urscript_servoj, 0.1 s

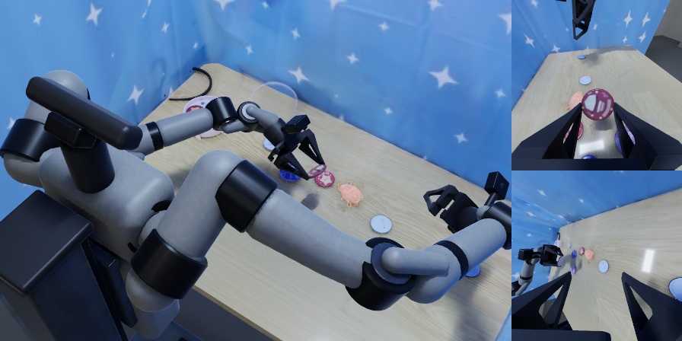R joints -35 68 -29 -67 68 47 -59, 477 -413 157, 45 68 -58, 20 -71 -68, 80. L joints -15 13 -31 -91 -2 7 -69, 452 -125 110, -14 -92 -37, -99 16 -4, 51. Camera -330 -496 1177, 52 35 -78, 56 -83 0
servoj([-0.6058, 1.1812, -0.4983, -1.1772, 1.1910, 0.8285, -1.0359]) # right
rq_move(27) # right
servoj([-0.2564, 0.2324, -0.5366, -1.5827, -0.0293, 0.1147, -1.2028]) # left
rq_move(111) # left

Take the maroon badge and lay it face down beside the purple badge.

servoj([-0.6132, 1.2159, -0.5121, -1.2385, 1.3329, 0.8830, -1.0922]) # right
servoj([-0.1948, 0.1511, -0.5046, -1.5872, 0.0236, 0.0490, -1.1381]) # left
rq_move(229) # left
